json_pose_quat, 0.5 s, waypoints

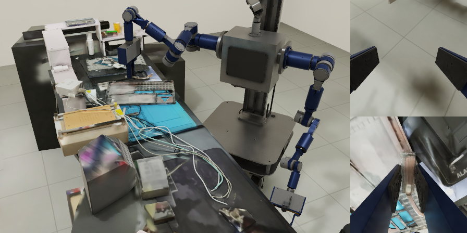R 481 -496 66, 2 -2 -100, -99 -13 -1, 19. L 561 387 -487, 72 1 -69, 3 -100 2, 86. Base. Head -58 29. Camera 1789 518 865, -73 -42 -54, -50 87 0
{"right": {"position": [0.481, -0.496, 0.066], "rotation": [0.002, 0.751, -0.660, 0.012], "gripper": 0.019}, "left": {"position": [0.561, 0.387, -0.487], "rotation": [0.002, 0.919, 0.015, 0.393], "gripper": 0.086}, "base": [0.000, 0.000, 0.000], "head": [-1.019, 0.499]}

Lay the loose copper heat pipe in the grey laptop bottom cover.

{"right": {"position": [0.472, -0.406, 0.057], "rotation": [-0.006, 0.737, -0.676, 0.001], "gripper": 0.000}, "left": {"position": [0.561, 0.387, -0.488]}, "base": [0.000, 0.000, -0.001]}
